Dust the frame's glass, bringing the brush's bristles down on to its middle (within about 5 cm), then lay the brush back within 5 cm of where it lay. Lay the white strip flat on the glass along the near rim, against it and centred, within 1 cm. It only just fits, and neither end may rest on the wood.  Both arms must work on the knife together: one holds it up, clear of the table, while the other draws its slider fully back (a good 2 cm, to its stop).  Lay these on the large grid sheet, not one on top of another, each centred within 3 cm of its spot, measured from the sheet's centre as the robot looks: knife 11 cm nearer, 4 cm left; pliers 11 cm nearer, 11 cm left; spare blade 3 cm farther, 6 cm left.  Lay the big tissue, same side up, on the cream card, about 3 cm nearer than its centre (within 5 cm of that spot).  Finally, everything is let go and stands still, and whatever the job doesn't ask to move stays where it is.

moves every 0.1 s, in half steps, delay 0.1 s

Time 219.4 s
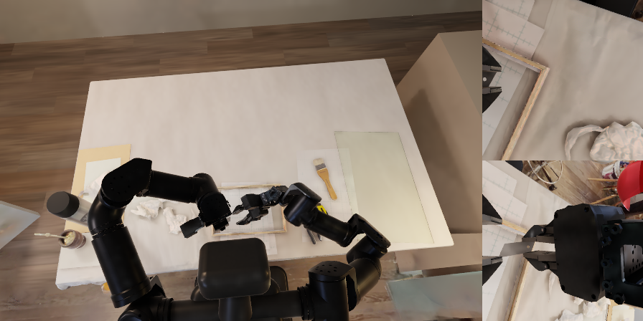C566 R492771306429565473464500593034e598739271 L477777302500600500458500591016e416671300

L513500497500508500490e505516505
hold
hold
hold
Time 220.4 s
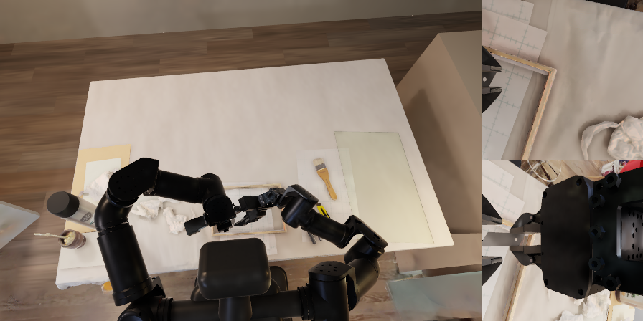C566 R488774305428564473465500594034e596741270 L480777301500600500465500594016e419673302

R479518492
R489512496500500500466
R496506499500500500466
R500502502500502500477
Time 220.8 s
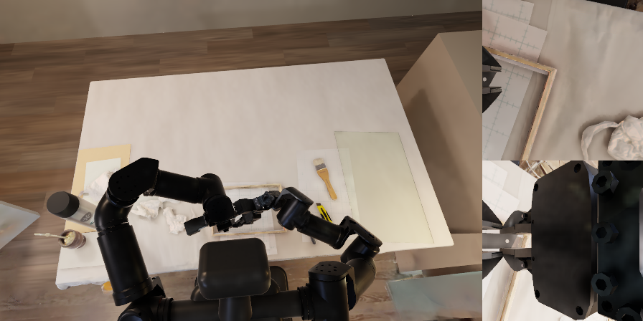C566 R485776304428564473465500594020e594743270 L480777301500600500464500593016e419673302

R502502500500502500484
R502502500500500500484
R502502502500500500484
hold
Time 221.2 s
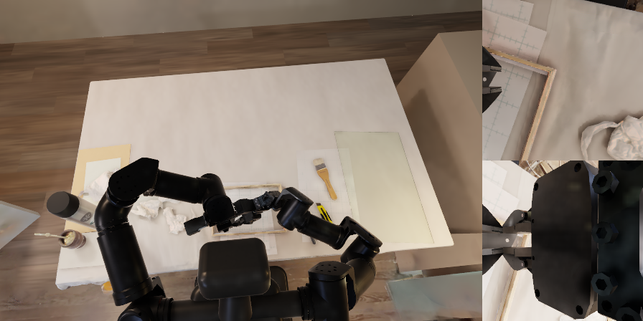C566 R485776304428564473465499594016e594743270 L480777301500600500465500593016e419673302

hold
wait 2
L500500500500500500519
L500500500500500500519
L500500500500500500516
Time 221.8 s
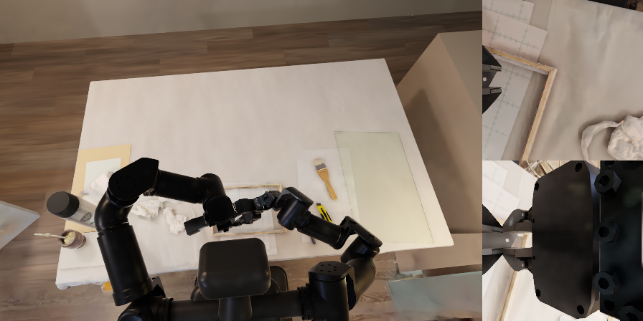C566 R485777304428564473465500594016e594743270 L480777302500600500464500593023e419673302

L500500500500500500506
hold
hold
hold
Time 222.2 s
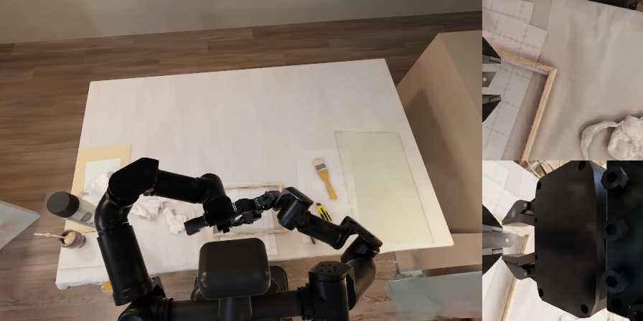C566 R486777304428564473465500594016e595742270 L480777302500600500464500593034e419672301

hold
R515500505 L500482500
R534500511 L500464500
R570502527498502498490 L500454502
R594504538499506496490 L500454502
R614506550502512490490 L500472502
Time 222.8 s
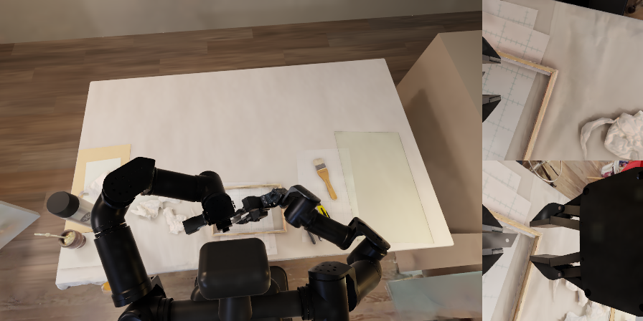C566 R497776309428564474466499594016e601738267 L480769302500600500464500593034e418669300

R620506551502516488490 L500490500e492508500
R624506554503518486490e548460465 Le491516502
R624506554501518486490e540462465
R620506551500522490490
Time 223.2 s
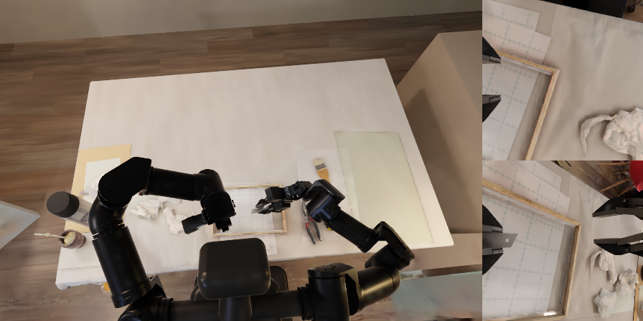C566 R517776318430570482475499597016e610730262 L480768302500600500464500593034e417669300

R622504552500526490490
R624506552500532490490
R622506552500536492490
R622506550500540492490e526464464
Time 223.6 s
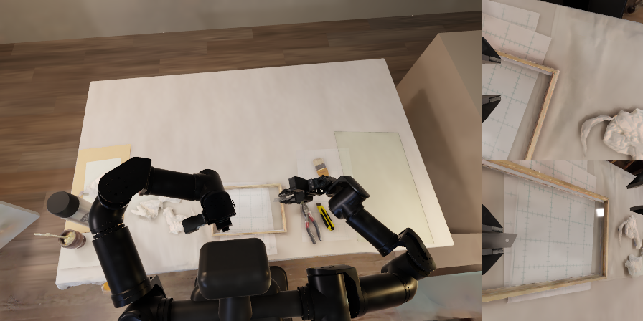C566 R540776329432573497494500600016e617721257 L480768301500600500464500593034e417669300

R622506550499544494490e519472465 Le493514503
R621510547498546498490 Le491516502
R623516546496548497490
R601542537496540497490
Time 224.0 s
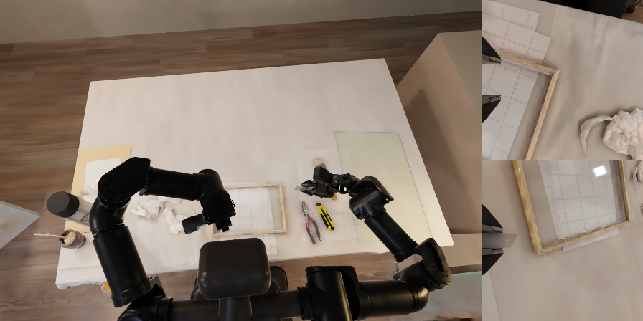C566 R564777340436575518525499597016e621715251 L480768301500600500464500593034e417671300

R576566528496530497490
R536568512498516500490
R509554504e480544496
R498536500e484536499
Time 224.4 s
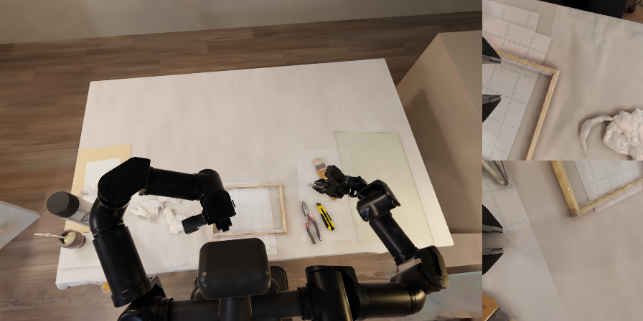C566 R577789345442577527542499591016e620719249 L480768301500600500465500593034e417671300

R496526501
R500512502500500502514
R498504500500500502511 Le494510501
R500500500500500500510 Le496510501
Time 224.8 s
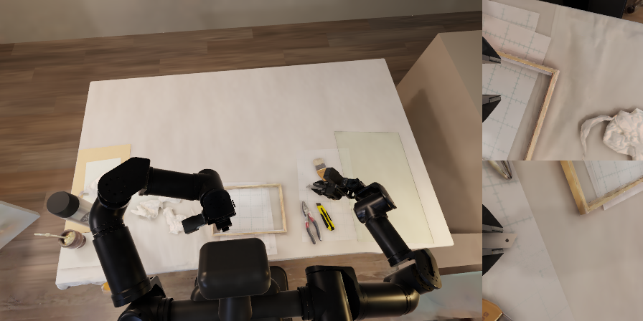C566 R577792345442576527542499591020e618723249 L480768302500600500465500593034e417671300

hold
hold
hold
hold
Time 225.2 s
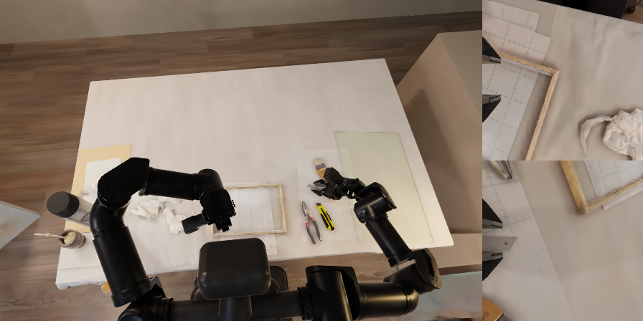C566 R577792345442576527542499591026e618722249 L480768301500600500464500593034e416672301

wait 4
R500482498
R503462496
R524430491500500500509
R542410482500500500509
R563408472500498498523
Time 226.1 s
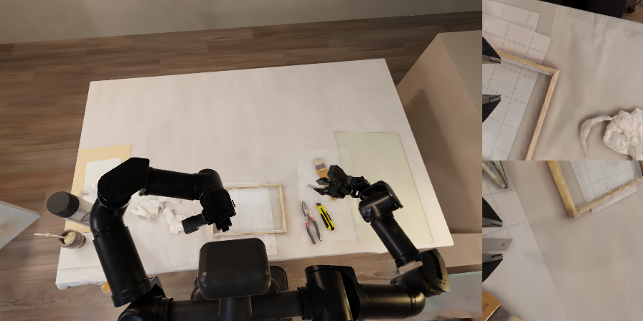C566 R580779344441575528542499591033e621716246 L480768301500600500464500593034e416672301

R571420464498498498519
R560442467498502498520
R546458477498502498512
R521480486498500500507
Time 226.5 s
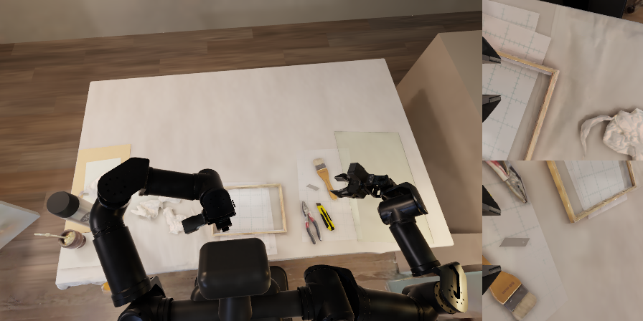C566 R591766338442577527541500591057e623711239 L480768301500600500464500593034e416672301

R509494498e497510493
Re496510497
hold
hold
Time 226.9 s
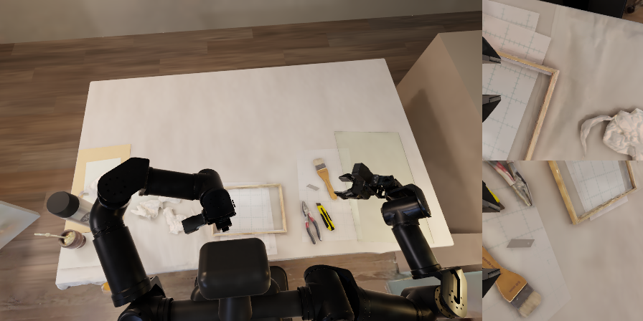C566 R593765338442577527542500591059e623712238 L480768301500600500464500593034e416672301

hold
hold
hold
hold
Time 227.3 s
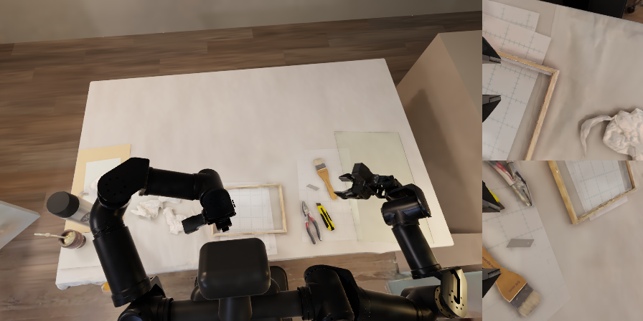C566 R593765338442577527542500591059e623712238 L480768301500600500464500593034e416672301

hold
hold
hold
hold
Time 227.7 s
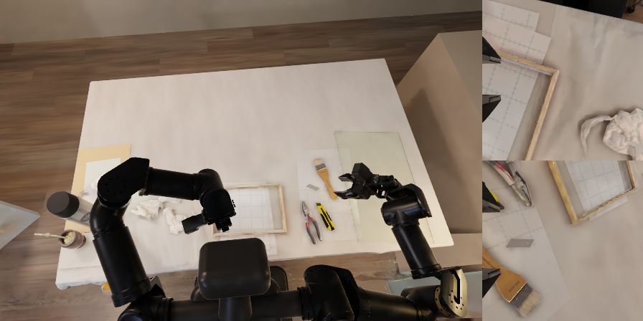C566 R593765338442577527542500591059e623712238 L480768301500600500464500593034e416672301

hold
hold
hold
hold
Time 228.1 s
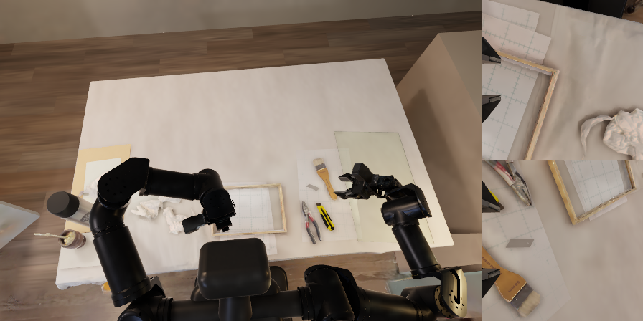C566 R593765338442577527541500591059e623712238 L480768301500600500464500593034e416672301

done
